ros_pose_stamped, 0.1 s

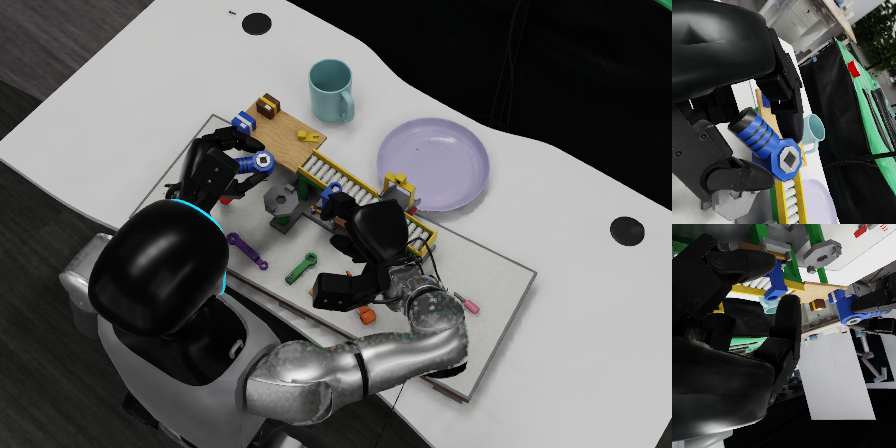R 293 -1 181, 4 73 -69, 35 63 69, 25, tips -9 68 131, -8 103 129, -48 45 62. L 316 145 206, 69 -59 -42, -71 -65 -27, 32, tips 5 -68 132, 6 -105 131, -40 -46 63. Camera -286 -384 1383, 42 27 -86, 55 -84 0
right_pose: {position: {x: 0.2927, y: -0.0011, z: 0.1808}, orientation: {x: -0.172, y: -0.902, z: -0.393, w: 0.054}}
right_gripper: {position: 0.0246}
right_thumb: {thumb_x: -0.0093, thumb_y: 0.0685, thumb_z: 0.1307}
right_index: {index_x: -0.0081, index_y: 0.1035, index_z: 0.1290}
right_middle: {middle_x: -0.0477, middle_y: 0.0453, middle_z: 0.0625}
left_pose: {position: {x: 0.3163, y: 0.1450, z: 0.2057}, orientation: {x: 0.739, y: -0.405, z: 0.528, w: 0.107}}
left_gripper: {position: 0.0322}
left_thumb: {thumb_x: 0.0050, thumb_y: -0.0680, thumb_z: 0.1316}
left_index: {index_x: 0.0056, index_y: -0.1049, index_z: 0.1306}
left_middle: {middle_x: -0.0400, middle_y: -0.0461, middle_z: 0.0630}

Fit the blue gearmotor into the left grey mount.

right_pose: {position: {x: 0.2925, y: -0.0010, z: 0.1807}, orientation: {x: -0.171, y: -0.902, z: -0.393, w: 0.054}}
right_gripper: {position: 0.0222}
right_thumb: {thumb_x: -0.0093, thumb_y: 0.0679, thumb_z: 0.1309}
right_index: {index_x: -0.0083, index_y: 0.1043, index_z: 0.1292}
left_pose: {position: {x: 0.3178, y: 0.1321, z: 0.1899}, orientation: {x: 0.751, y: -0.390, z: 0.514, w: 0.144}}
left_gripper: {position: 0.0000}
left_thumb: {thumb_x: 0.0050, thumb_y: -0.0682, thumb_z: 0.1316}
